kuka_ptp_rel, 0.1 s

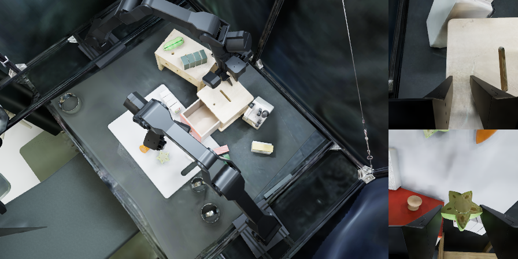R joints 14 134 125 -76 12 -108, -26 7 107, 20 13 -97, -42 91 3, 42. L joints 26 131 120 -49 12 27, 259 -27 124, 6 -51 -86, -100 -3 -5, 21. Camera -137 -273 1061, 18 20 -96, 76 -65 0

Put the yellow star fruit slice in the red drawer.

R: PTP_REL {A1 -1.76, A2 -1.60, A3 -0.29, A4 -1.40, A5 -0.92, A6 1.91}
R: GRIP(34.9)
L: GRIP(21.9)
